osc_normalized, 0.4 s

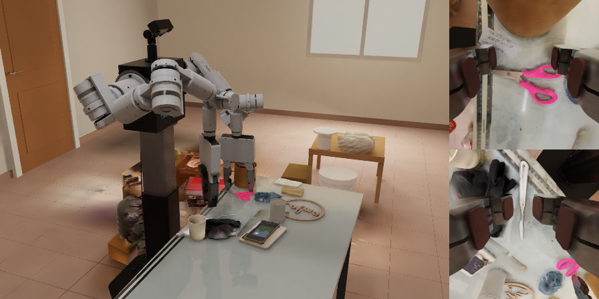R 342 -204 80, -1 0 -100, -61 79 1, 41. L 374 104 18, -1 20 -98, 100 6 0, 102. Camera 939 -1681 895, -32 88 -34, 94 34 0

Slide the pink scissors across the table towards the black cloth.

[0.000, 0.000, 0.000, 0.000, 0.000, 0.000, 0.20, -0.007, -0.031, 0.003, -0.011, -0.013, -0.031, -0.98]
